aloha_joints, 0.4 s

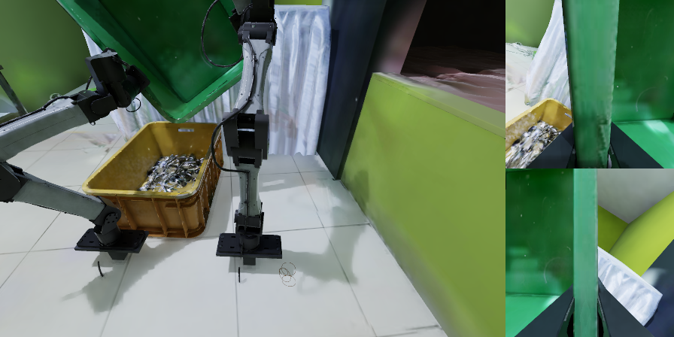R joints -6 85 124 -26 -32 -27, 369 -181 730, 88 43 20, 26 -79 56, 16. L joints -37 56 66 -5 -49 -31, 308 157 551, 98 20 5, 14 -81 56, 16. Camera -450 -256 732, 81 3 -58, 4 -100 0
[-0.648, 0.985, 1.155, -0.085, -0.855, -0.535, 0.17, -0.105, 1.488, 2.172, -0.449, -0.550, -0.478, 0.16]

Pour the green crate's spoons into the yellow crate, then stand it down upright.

[-0.801, 1.151, 1.257, -0.048, -0.760, -0.616, 0.00, -0.441, 1.305, 2.192, -0.477, -0.691, -0.494, 0.00]
